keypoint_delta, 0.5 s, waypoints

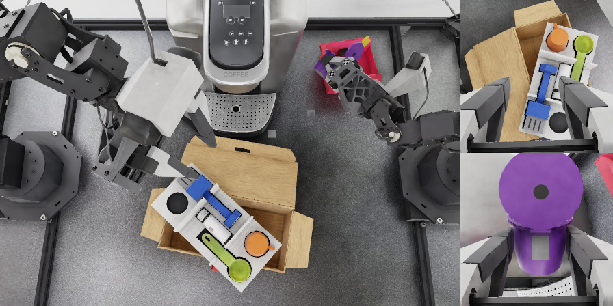R 191 654 369, -41 36 84, 54 84 -10, 40. L -45 418 113, 58 76 -29, -43 -2 -90, 39. Camera 815, -2 96 27, 100 2 0

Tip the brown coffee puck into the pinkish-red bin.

R515523546562523520535508499 L500500500498500496502500504
